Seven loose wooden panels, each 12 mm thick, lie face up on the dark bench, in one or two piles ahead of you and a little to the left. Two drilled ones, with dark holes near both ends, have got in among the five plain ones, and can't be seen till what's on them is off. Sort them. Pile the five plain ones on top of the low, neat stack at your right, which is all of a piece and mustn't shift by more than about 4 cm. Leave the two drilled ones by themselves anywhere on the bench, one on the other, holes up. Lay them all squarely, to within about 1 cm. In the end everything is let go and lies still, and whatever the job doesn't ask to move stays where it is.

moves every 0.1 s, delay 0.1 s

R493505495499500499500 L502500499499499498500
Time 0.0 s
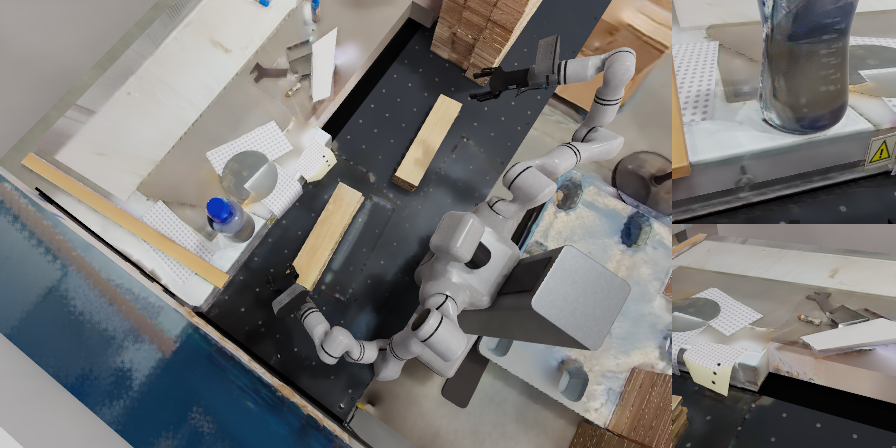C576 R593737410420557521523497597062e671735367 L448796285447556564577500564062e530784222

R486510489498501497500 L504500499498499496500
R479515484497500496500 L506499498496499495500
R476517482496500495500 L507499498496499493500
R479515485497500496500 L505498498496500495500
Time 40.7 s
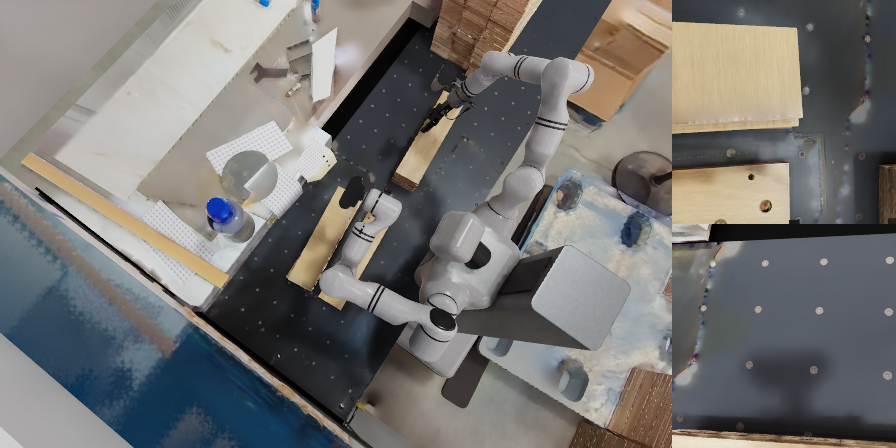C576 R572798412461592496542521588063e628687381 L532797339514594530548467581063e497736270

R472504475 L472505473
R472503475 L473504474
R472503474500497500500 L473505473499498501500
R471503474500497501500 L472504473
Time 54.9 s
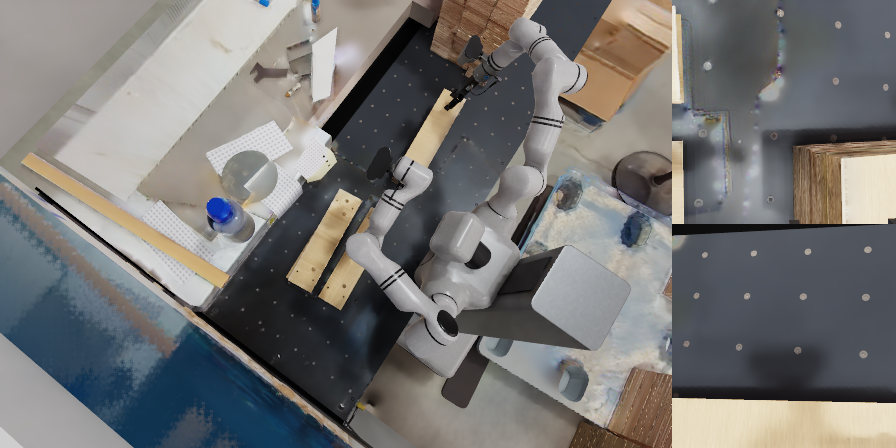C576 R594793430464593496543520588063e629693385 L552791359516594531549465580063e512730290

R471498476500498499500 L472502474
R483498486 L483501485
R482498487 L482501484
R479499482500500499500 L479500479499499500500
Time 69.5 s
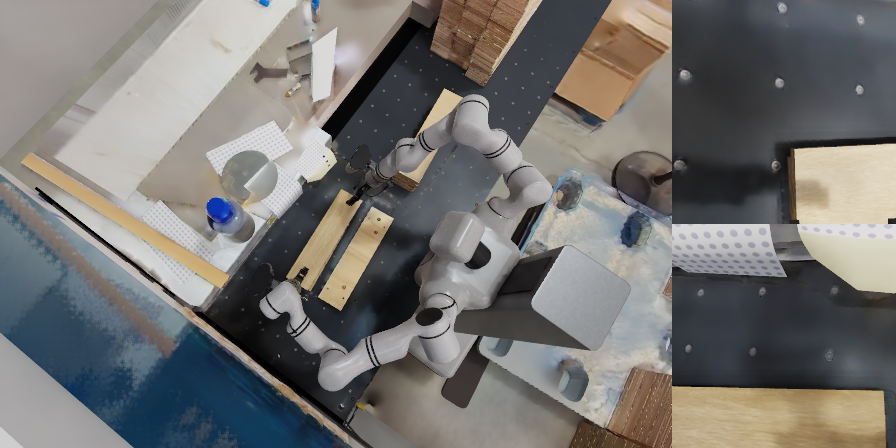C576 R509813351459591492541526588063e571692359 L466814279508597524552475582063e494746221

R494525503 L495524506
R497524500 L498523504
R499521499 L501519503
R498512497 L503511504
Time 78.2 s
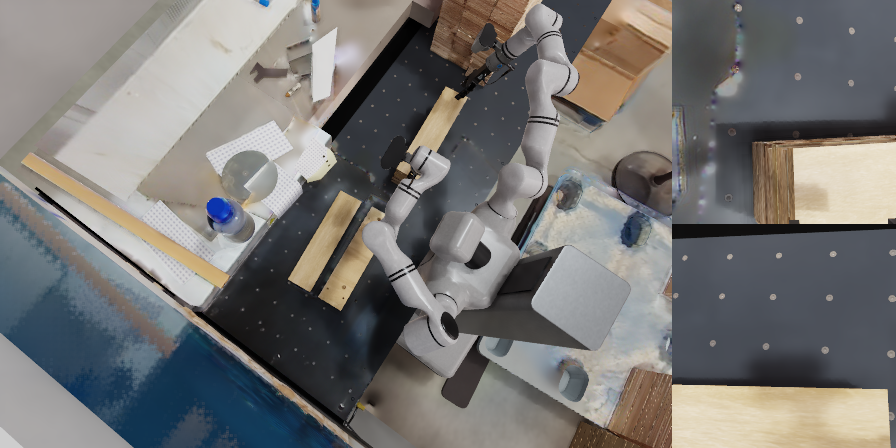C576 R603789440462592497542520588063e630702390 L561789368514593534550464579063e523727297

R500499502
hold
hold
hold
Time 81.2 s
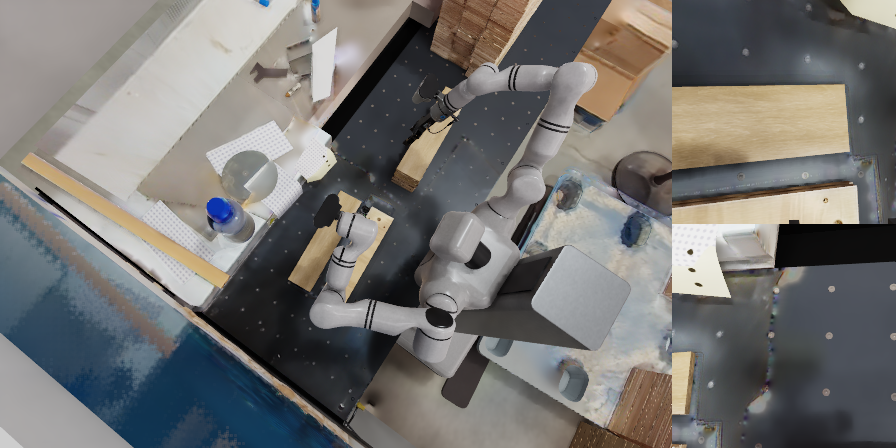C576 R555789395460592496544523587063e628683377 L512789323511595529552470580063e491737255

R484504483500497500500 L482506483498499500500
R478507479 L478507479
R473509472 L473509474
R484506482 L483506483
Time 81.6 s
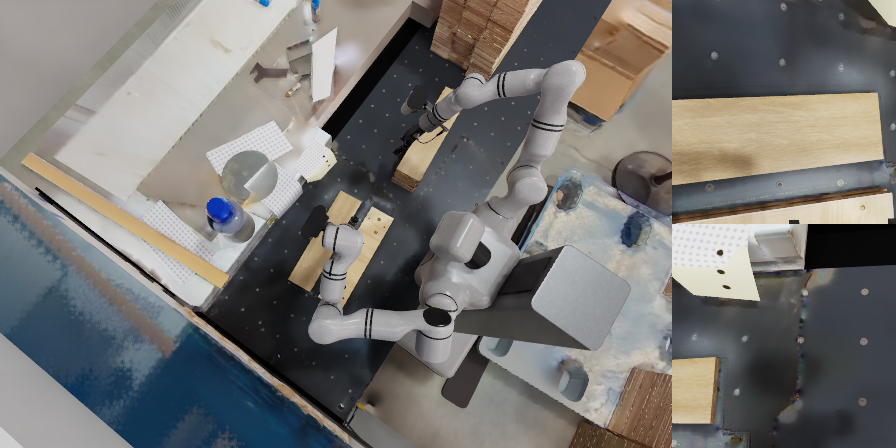C576 R547791387460592496544523587063e621682377 L504791315510595528552471580063e490738247

R485507483499498500500 L483508483499498500500
R480511480 L479511480
R475513474 L474514475498498500500
R485509482 L483509484
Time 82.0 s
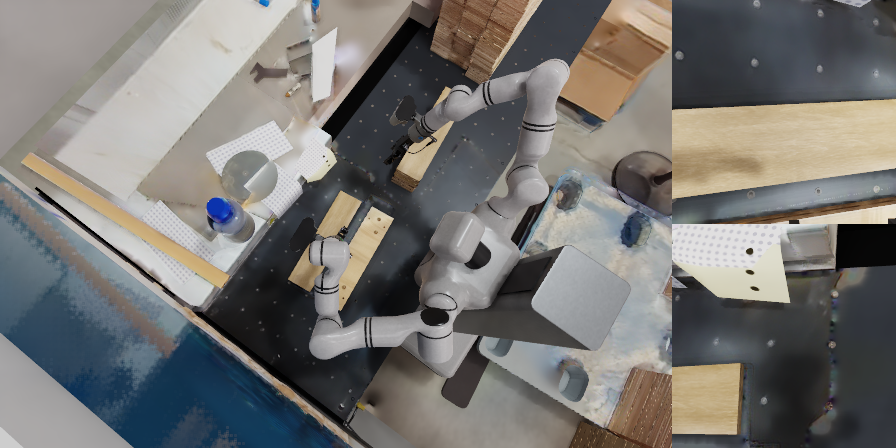C576 R539794380460591495544524587063e612682377 L496795307510596527552472580063e490740238

R485510483 L483510485
R481514481 L479513481
R476517475 L475517476499498501500
R486511484 L484511485
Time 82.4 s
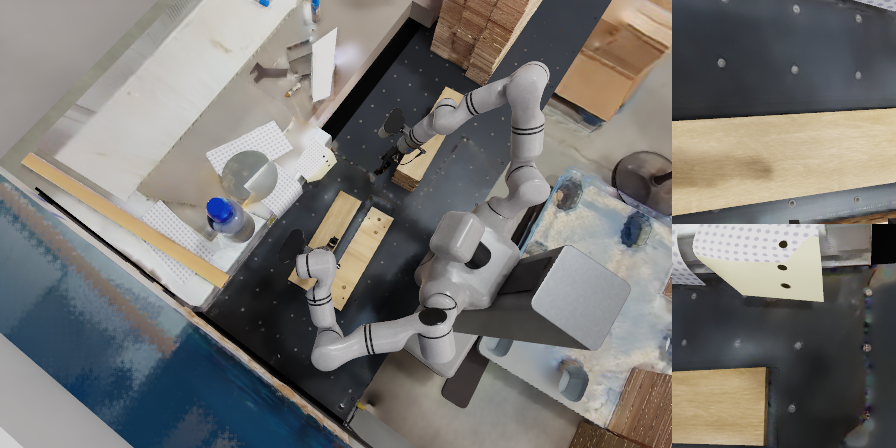C576 R531799372460591495543524587063e600682375 L489799300510596526552473581063e491742232

R486511483500498500500 L485511485
R480514481 L479514481
R477517475 L475518476498498500500
R486512484 L484512485
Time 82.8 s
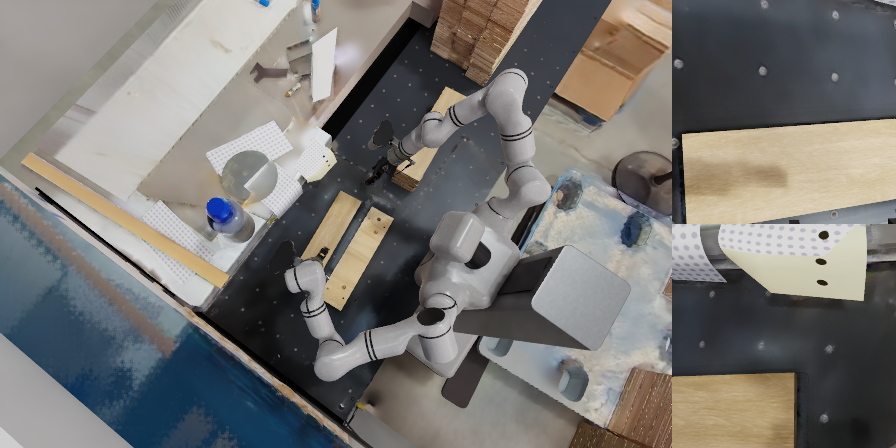C576 R524804365459591494542524587063e589684370 L481804293509596526553473581063e492744226

R486512484 L485512485
R482513483499500500500 L482513483
R482513480 L481514480
R487511484 L485511485
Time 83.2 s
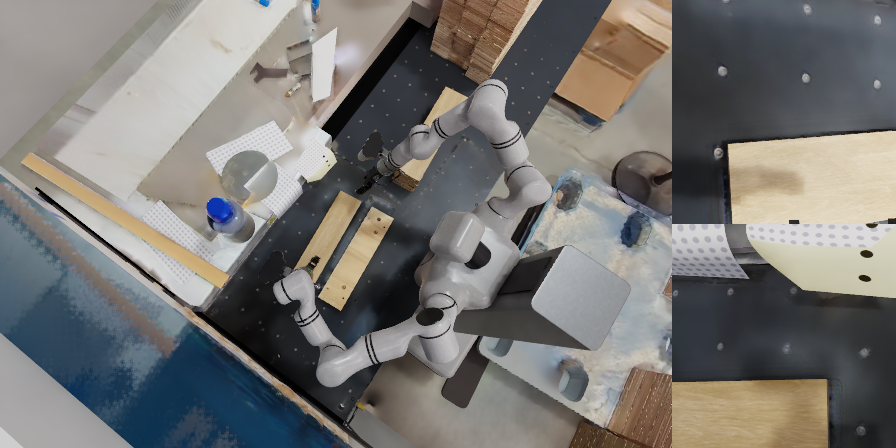C576 R517809359460591494542525587063e580687366 L474809286509596525552474581063e493745223

R492507490 L491508490
R493506492 L492506492499499501500
R492506492 L492506492
R493505491 L492506492
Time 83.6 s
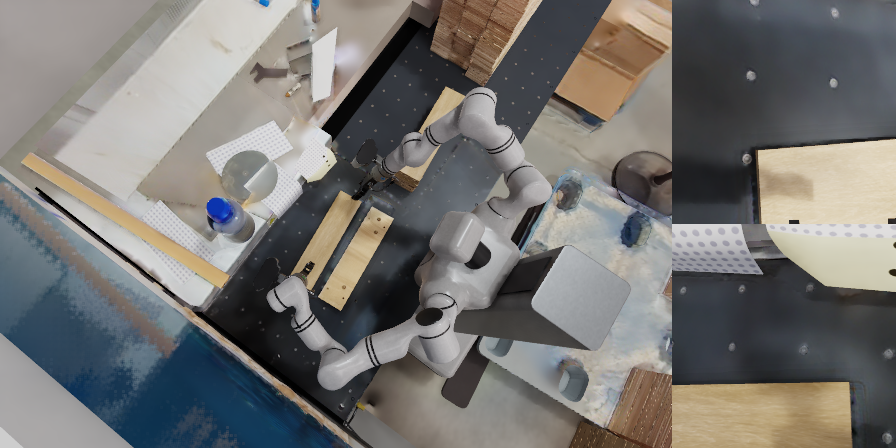C576 R513812355460591493542525587063e575690362 L470812283508597525552475582063e494745221

R494504493 L494506493
R495503494 L495505494
R495503494 L496505494
R495504494 L495504495
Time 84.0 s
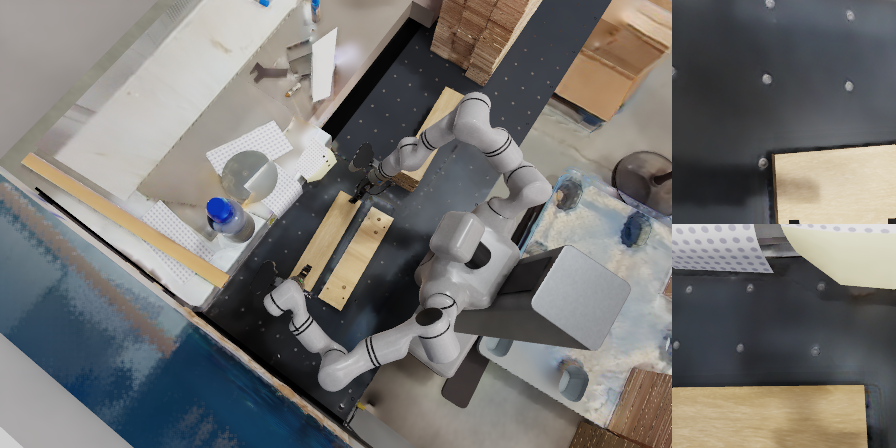C576 R511813353460591493542525587063e572691360 L468813281508597525552475582063e494746220

R495503495 L495504495
R497502495 L496504495
R499501497 L498503497
R500501498 L499502498
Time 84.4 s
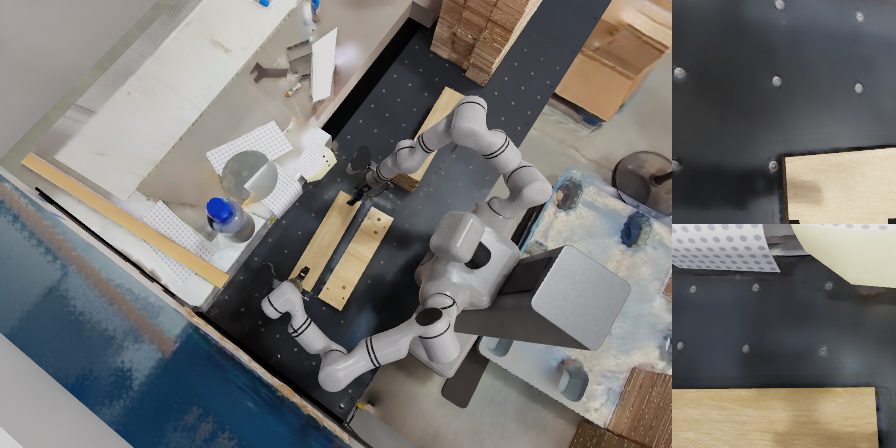C576 R510814351460591493542525587063e571692359 L467814279508597525552475582063e494746220

hold
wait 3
R497507500499499501500 L499507500499499500500
R493513501499498501500 L498514500
R493521504 L499521501500498500500
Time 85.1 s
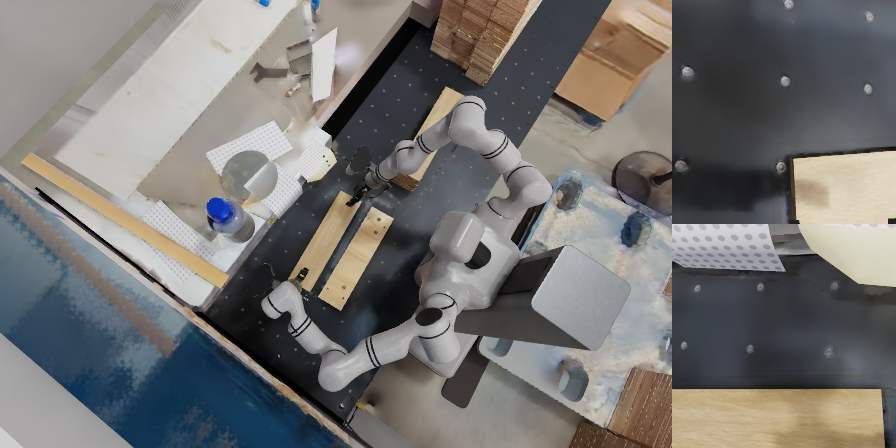C576 R509816351459591492540526588063e570694360 L466816279507597524551476583063e495746220

R493525503500498500500 L499525502
R498525501 L501524502
R500521500 L502521503
R499513497 L504512505
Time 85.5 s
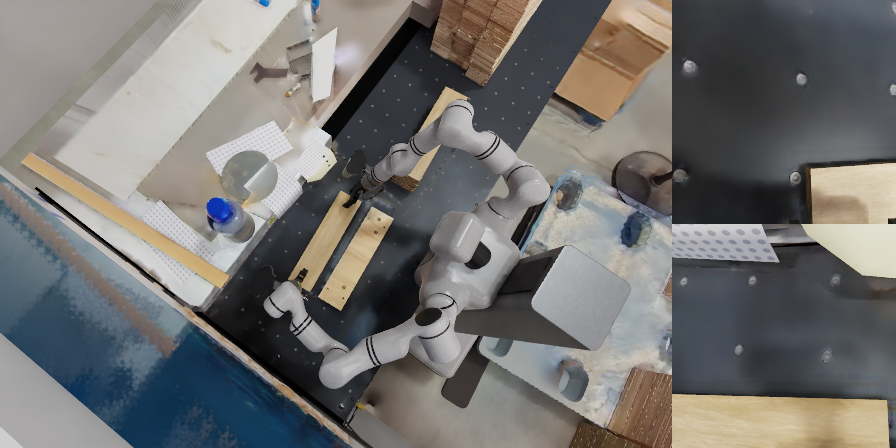C576 R506824352459591491539526588063e566701362 L465825279506597524550477583063e496750221

R497506495 L506506507
R495502491 L507502510
R493500489 L508501513
R495499492 L505499510
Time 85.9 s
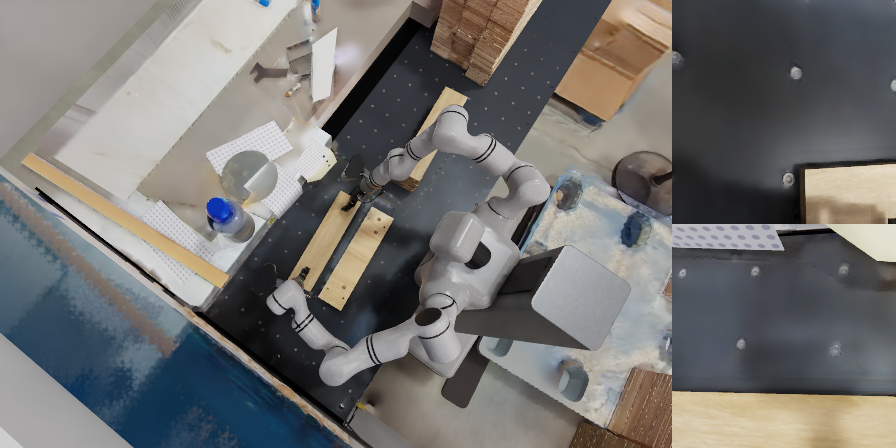C576 R505827349459591491539526588063e564704360 L466828281506597523549477584063e496752222

R497498494 L505498509
R498491495 L506491509
R498485495 L505484509
R498472499 L507471512503501499500
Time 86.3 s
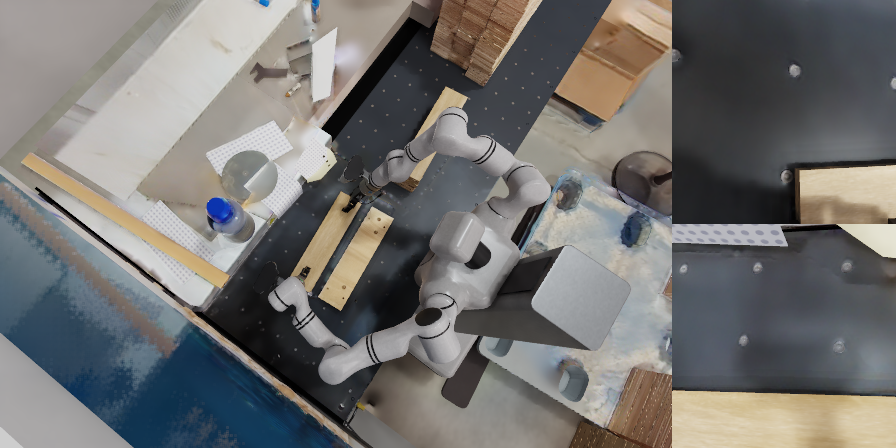C576 R506826349460591492539525589063e564702359 L467827281506598521549479584063e496751223

R501463502 L510463515
R506455508 L516456521503501499500
R510451512 L520453525
R512450514 L522452527503503500500
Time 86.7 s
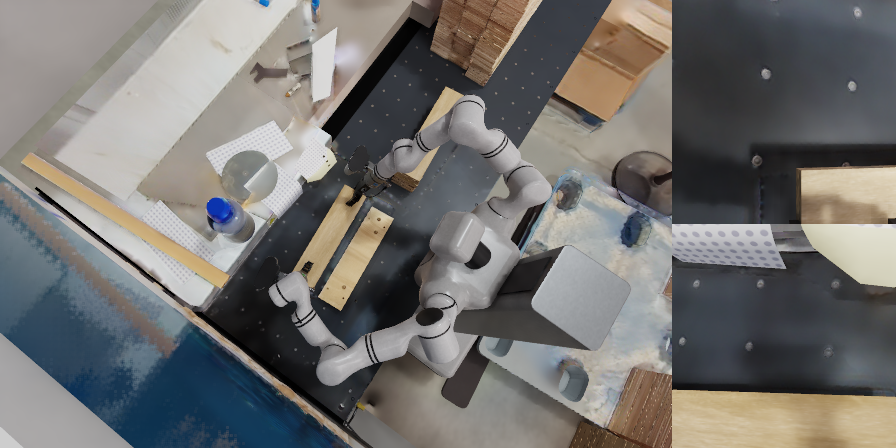C576 R510813352461592492539525589063e572692361 L470813284506597521547478585063e493746224

R512450514 L523452527503503500500
R511454512 L522456525502503500500e492483519
R509459511 L519460523502503500500e494483518
R505469507 L516471519503502500500
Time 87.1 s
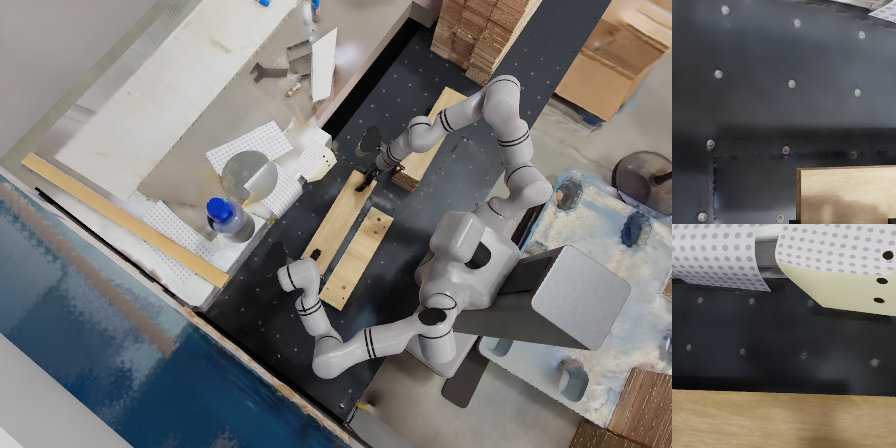C576 R517796359461592492539525589063e587682366 L478796291506598521548479585063e490738229

R502477503 L512478516503502500500
R499486498 L508488511503502499500
R496492496 L506493509503502499500
R495496494 L505496508502501499500
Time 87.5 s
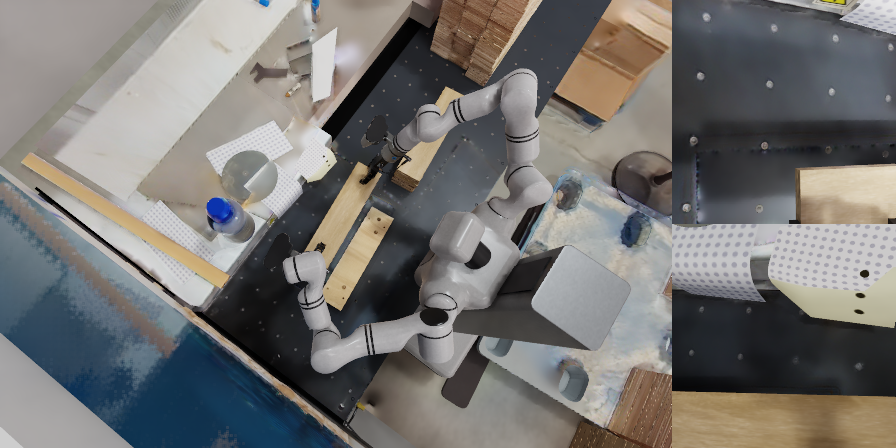C576 R519789362460591492540525588063e594679368 L480790294506597521549479585063e489735233

R495496494 L505497508
R495496494 L505497508503502499500
R495496494 L504497508503502499500
R496496495 L504497508503501499500
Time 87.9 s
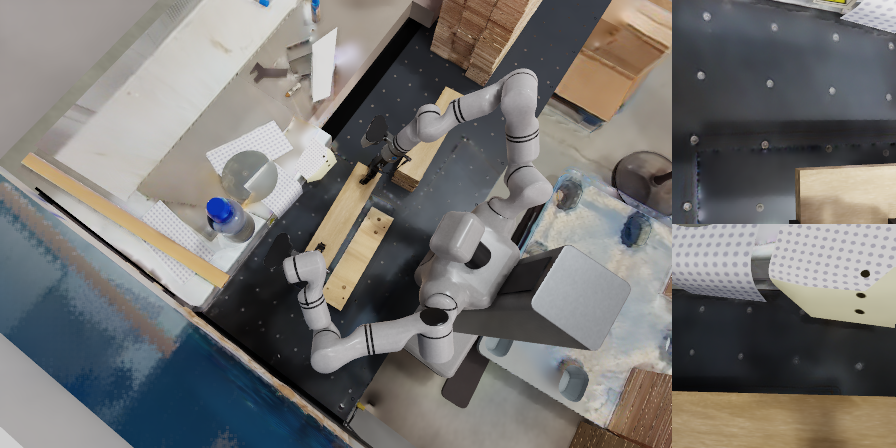C576 R519789362460591492540525588063e594679368 L480790294506598521549479585063e489735233

R496496495 L505496509503501499500
R496497495 L505496509503501499500
R496497495 L504497508503501499500
R496497495 L504497508503501499500
